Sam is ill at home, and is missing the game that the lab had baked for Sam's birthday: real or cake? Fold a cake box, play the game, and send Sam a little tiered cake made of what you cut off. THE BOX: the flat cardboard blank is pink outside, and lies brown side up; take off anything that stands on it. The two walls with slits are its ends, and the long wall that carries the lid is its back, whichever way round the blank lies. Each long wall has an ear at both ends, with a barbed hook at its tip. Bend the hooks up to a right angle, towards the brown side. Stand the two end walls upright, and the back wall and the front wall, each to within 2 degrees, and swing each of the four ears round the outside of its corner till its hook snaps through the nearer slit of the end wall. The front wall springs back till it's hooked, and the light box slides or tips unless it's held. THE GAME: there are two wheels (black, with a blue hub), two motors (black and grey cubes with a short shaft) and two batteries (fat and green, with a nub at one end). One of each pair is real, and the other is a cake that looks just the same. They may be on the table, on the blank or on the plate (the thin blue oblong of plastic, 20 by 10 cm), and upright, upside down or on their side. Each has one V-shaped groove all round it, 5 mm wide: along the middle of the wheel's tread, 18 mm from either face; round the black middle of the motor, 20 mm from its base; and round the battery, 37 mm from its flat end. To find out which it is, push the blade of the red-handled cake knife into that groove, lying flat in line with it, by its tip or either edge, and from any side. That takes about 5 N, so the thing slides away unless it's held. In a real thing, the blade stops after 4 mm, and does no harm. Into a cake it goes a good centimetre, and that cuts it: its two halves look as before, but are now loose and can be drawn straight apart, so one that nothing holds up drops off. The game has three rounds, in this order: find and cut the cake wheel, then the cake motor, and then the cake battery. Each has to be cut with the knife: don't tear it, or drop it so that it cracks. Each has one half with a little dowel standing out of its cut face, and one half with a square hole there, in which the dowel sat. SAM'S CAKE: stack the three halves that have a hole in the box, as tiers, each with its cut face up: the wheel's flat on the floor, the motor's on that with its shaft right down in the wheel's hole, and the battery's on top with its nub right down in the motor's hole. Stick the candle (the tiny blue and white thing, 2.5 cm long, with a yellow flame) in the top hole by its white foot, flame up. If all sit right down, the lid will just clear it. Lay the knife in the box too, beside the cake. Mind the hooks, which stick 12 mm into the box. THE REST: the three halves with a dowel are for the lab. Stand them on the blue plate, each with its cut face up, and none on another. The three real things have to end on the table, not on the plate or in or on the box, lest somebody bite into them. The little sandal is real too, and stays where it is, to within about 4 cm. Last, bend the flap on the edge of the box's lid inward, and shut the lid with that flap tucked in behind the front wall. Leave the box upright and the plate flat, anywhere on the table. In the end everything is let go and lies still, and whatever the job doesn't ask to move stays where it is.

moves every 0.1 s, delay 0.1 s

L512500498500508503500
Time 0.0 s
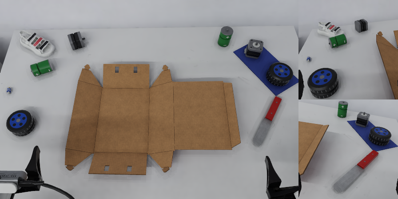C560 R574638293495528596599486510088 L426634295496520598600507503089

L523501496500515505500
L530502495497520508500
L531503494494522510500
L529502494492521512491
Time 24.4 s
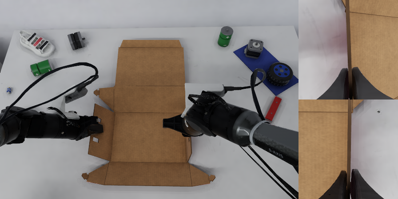C560 R523659318498596528600503499002 L465663318558577528580440500003

R499500500500500497499 L507495501500499520499
R499500500500500497499 L507495502501498520499
R499500500500500497499 L507495501501498520499
L507495501501498519499
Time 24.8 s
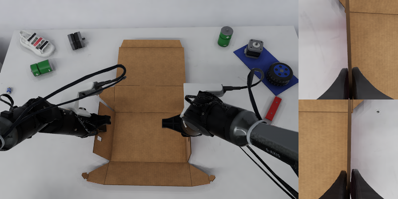C560 R523659318500596528600501499002 L467662319540587528591459500003

R500500500500500498499 L508495502501498519499
R500500500500500498499 L508496502502499519499
R500500500 L506497502502499513499
R499500500500501498499 L506497503502499513499
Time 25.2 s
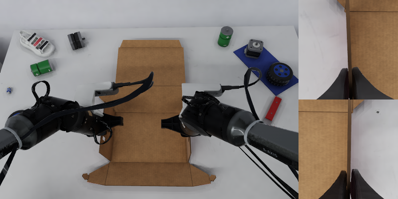C560 R523659318502596528600498500002 L469661318521594527598478501003

L507496504503500515499
L507497504503500512499
R499500500500501499499 L507497504503501513499
L508497505503501514499
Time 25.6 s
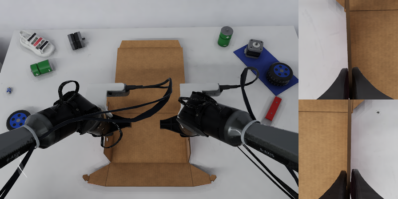C560 R523659318503596528600496501002 L471661318507596527600493501003

L507497505503501511499
L505497505504501507499
L503497505504501502499
L503497505504501501499
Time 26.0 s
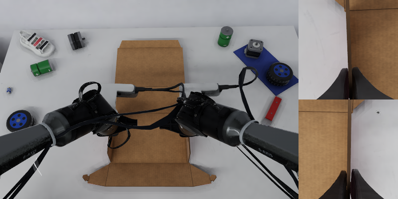C560 R523659318504596528600496501002 L472661318496596526600504501003

L503497505504502500499
L503497505503502500499
L503498505503502500499
L503498505503502500499
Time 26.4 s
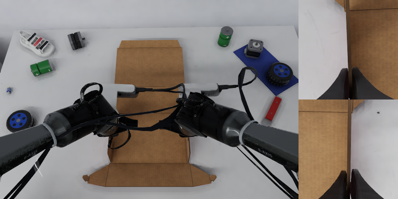C560 R523659318504596529600495501002 L472661317495596527600504502003

L502498505
L501498504
L501498503
L501499503
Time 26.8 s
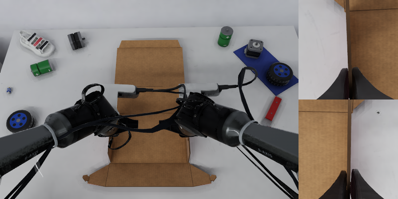C560 R523659318504596529600495501002 L472661317495596527600505502003

R500500500500501500519 L501499503501501500519
R500500500500501500519 L501498503501501499519
R500499500500499500512 L501498502501500499512
R500496501500496499500 L501498502
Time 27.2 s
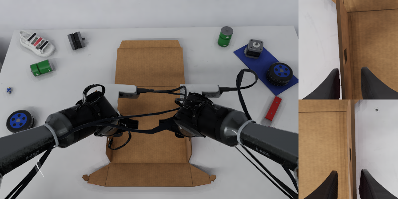C560 R523661318505596528600496496019 L472661318495596528600506500020

R500496501500496499500
R500497501500497499500
R502498500
R502498500
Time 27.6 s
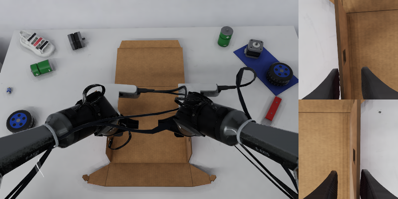C560 R522660318504596528600496499019 L473661318495596528600506499020

R501488496 L501488497
R501478493 L501478493
R500470491 L500470490
R498467489 L499468486
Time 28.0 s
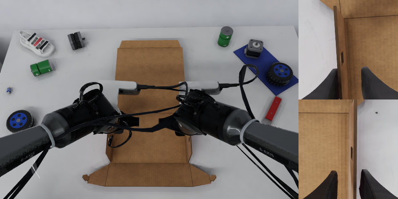C560 R522656318505596528600495499019 L473656319496595531600504500020

R505470483499500500500 L492472481497500501500
R513474478497500501500 L485476476495500500500
R521482472496499501493 L477483471494500500493
R528490468495499501493 L471490466493500500493
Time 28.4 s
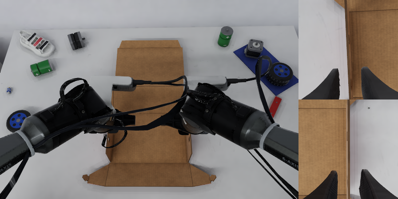C560 R524646313503596527600497499018 L471646314497595530600503500019

R527496471495500500500 L471497468492500501500
R526505471495500500495 L471506467492500501495
R527512469494500500495 L471513466492501501495
R525515472494500500500 L474516469492500501500
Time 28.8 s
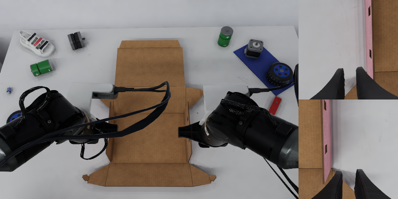C560 R533643303501597523600499499009 L463643305499597526600501500009

R520519477495500500493 L478520473492500501493
R514521482496500500494 L483522478493500500493
R511522486496500500500 L486523481494500500500
R509520488497500501500 L490520485495501500500
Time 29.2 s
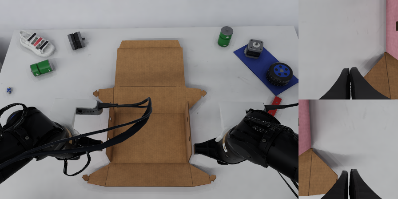C560 R540647295501598519600499499000 L455647297499598521600501500000

R506517491 L493517488495500500500
R504515493497500500500 L495516490495500500500
R503515495 L496515491496500500500
R503515495 L496515492496500500500
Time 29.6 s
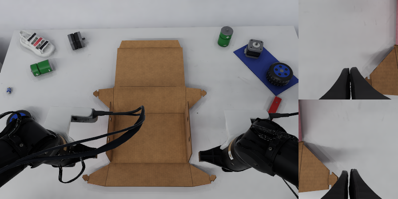C560 R542650293500598517600500499000 L453650294500598519600500500000

R503515495 L497515492496500500500
R503515494497500500500 L497515492495500500500
R503515495 L497515492495500500500
R502512496 L498513493496500500500
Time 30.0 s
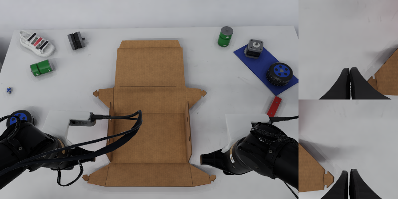C560 R543653292500599516600500500000 L452653293500598518600500500000

R501510497 L499511493496500500500
R500508497 L499509494496499500500
R500508497 L500508494496499500500
R500507497 L500508495496499501500
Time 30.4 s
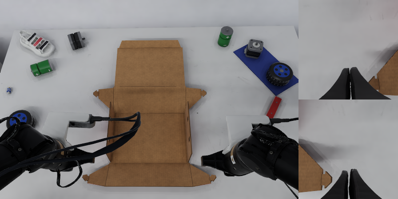C560 R544654291500599516600500500000 L451654293500598518600500499000

R500507497 L500508495496500501500
R500506498 L500507495497500501500
R500505499 L500505496
R500504499 L500503498
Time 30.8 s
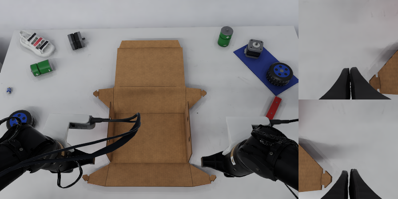C560 R544654291499599516600501500000 L451655292500599516600500500000

R500503499
hold
hold
hold
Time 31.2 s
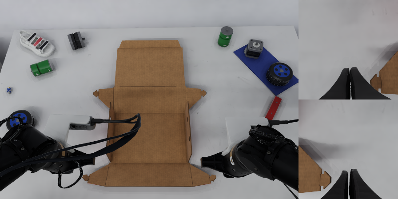C560 R544655291500599515600500500000 L451655292499599515600501500000

hold
R499508496 L501508495
R499517492500499501500 L502517490499499500500
R499522489 L502522486
R498523488500499500500 L503524485
R498515493 L502516491
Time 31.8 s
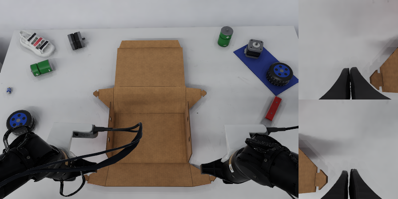C560 R544661288499599514600501500000 L452661288500599514600500500000

R499507498 L500507497
L499501501
L498500501
R497500501 L502500501
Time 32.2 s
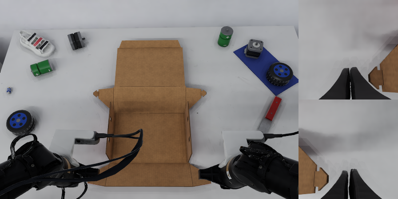C560 R543663286499599514600501500000 L453663286500599514600499501000

R493500501 L505500501
R490499501 L508500501
R488497502 L511498503
R487495504 L512496505
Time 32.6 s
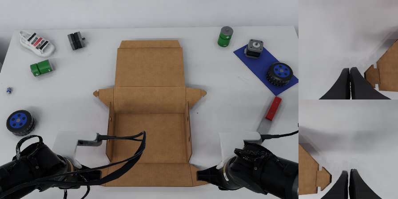C560 R542664286500599513600500500000 L454664285499599513600501501000

R488493505 L511494506
R488492505 L511492506
R489492504 L510492505501499499500
R489492503 L510493504
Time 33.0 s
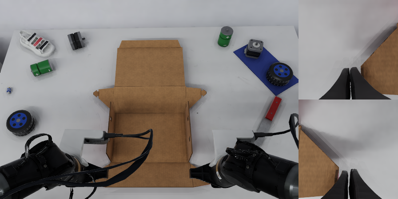C560 R538663287499599514600501501000 L458663287501599514600499501000

R490492503 L509493504
R492493503 L507494503
R495494503 L504495502
R501487506 L497488506
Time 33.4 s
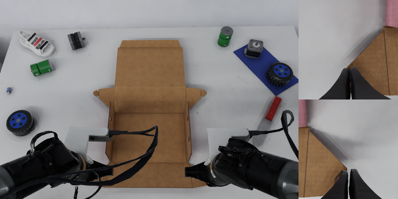C560 R535662288500599514600500501000 L461662287501599515600499501000

R505479511 L493480510
R509473513 L489473513
R511469514 L488471513
R509477522502500501500 L490479521502500500500
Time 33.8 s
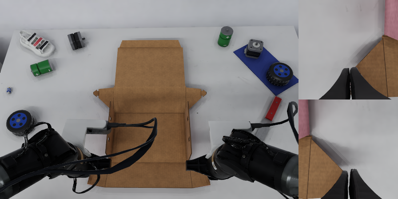C560 R536658291500599514600500501000 L459657291500599515600499501000

R507486531504499501500 L492488530504500500500
R506492539506499501500 L493495538505500500500
R504496544507499501500 L495497544507501500500
R503496546508499501500 L496497546508501500500
